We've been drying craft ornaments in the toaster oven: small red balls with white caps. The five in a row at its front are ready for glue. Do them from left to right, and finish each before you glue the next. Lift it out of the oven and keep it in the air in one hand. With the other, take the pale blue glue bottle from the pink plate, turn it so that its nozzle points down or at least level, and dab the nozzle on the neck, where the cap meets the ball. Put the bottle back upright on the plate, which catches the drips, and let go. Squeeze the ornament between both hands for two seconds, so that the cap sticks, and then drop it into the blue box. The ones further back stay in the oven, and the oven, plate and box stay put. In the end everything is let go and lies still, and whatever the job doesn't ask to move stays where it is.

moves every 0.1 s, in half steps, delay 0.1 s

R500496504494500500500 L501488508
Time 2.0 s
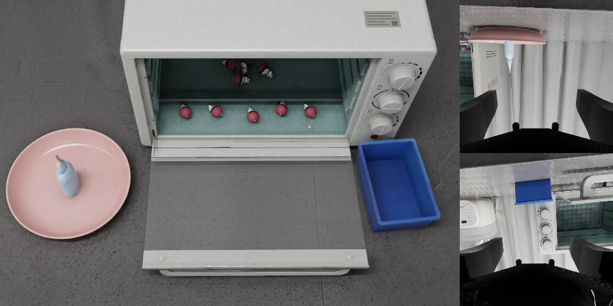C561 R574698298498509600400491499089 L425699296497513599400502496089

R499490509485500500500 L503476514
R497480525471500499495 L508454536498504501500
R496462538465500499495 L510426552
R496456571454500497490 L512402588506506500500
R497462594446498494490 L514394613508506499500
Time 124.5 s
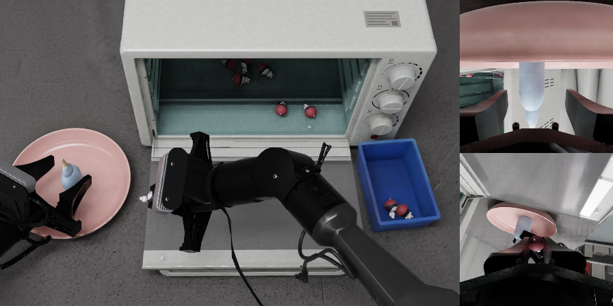C561 R479696337426565517493519402018 L443706353550529582415500552065

R503504501 L479452444507506512500
R503504501 L493462447514512523500
R503504501 L518476454529522544500
R503504501 L536484457541530559500
R503504501 L551490460554536573495
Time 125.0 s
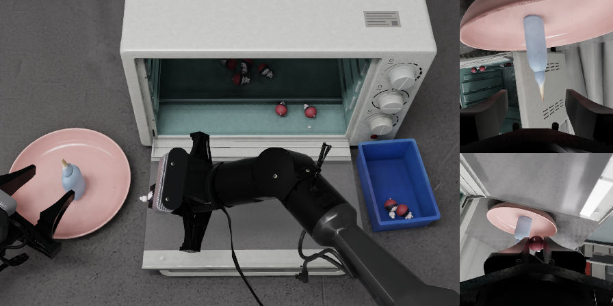C561 R479696337426565517493519402018 L442698343553527581422477558065

L560492461560538577495
L563492459565540579490
L562492462568538578490
L559490465571536573490
L558490468570534571490
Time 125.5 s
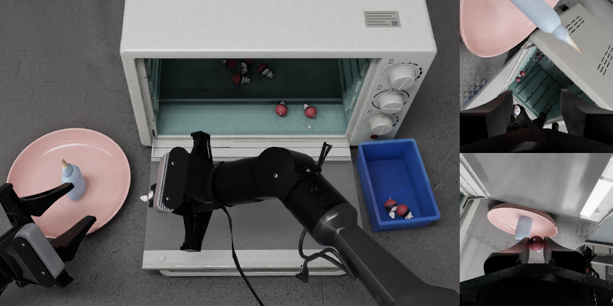C561 R479696337426565517493518402018 L456695334564523574471419550050

L552492474564530560490
L550494480555526551490
L547500498540516534492
L545504516525510520495
L538508530510502509500
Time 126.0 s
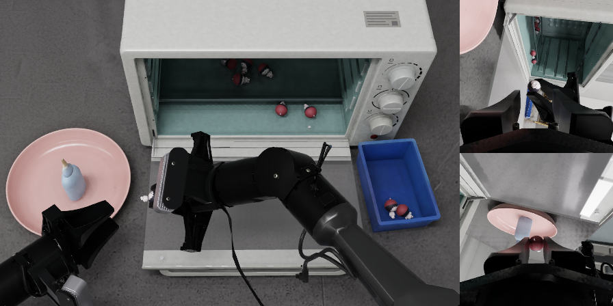C561 R479696337426565517493518402018 L466693329571518568508402518035

L531516539
L515514533496496502500
L505512522496496500500
L497510514496496500500
L498510512
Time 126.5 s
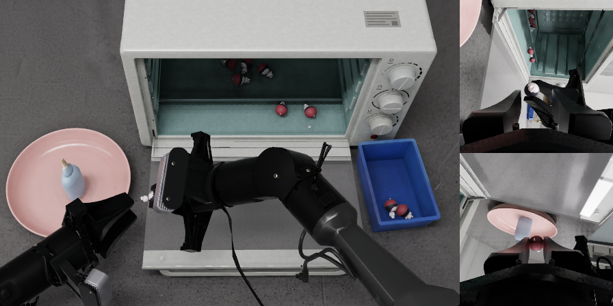C561 R479696337426565517493518402018 L471694333572517567510401514034

L498510512
L499508509
L499508509
L499508509
L497508510
L497508510
L499508509
L497508510
L497508510
L497508510
L497508510
L497508510
L499506507
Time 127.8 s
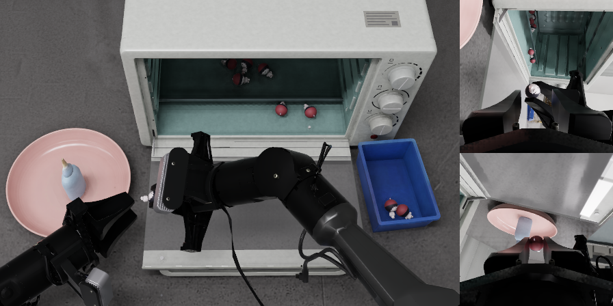C561 R479697337426565517493518402018 L471694333572517568510402514034

L500504504
hold
hold
hold
L508504510
L516506519
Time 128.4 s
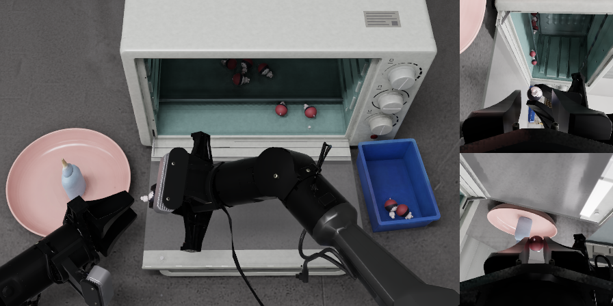C561 R479697337426565517493518402018 L471695334571518568510402515034

L520504522
L522502521503500501500
L518500517
L514498514
L509496507505502502495
